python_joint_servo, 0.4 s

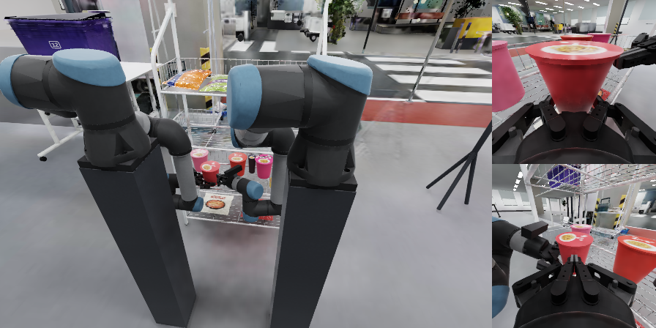R joints -169 35 55 -251 -52 -12, 493 136 -434, 62 74 -26, 77 -64 0, 1. L joints -182 41 48 -237 -130 22, 543 207 -509, 63 -67 -41, -73 -68 0, 75. Camera -466 -144 323, 82 12 -57, 14 -99 0
right.servo_j([-2.952, 0.617, 0.966, -4.389, -0.912, -0.215])
right.gripper.move(0.001)
left.servo_j([-3.178, 0.713, 0.835, -4.130, -2.270, 0.382])
left.gripper.move(0.075)

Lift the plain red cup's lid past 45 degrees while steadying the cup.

right.servo_j([-2.936, 0.584, 0.993, -4.386, -0.926, -0.208])
right.gripper.move(0.000)
left.gripper.move(0.034)
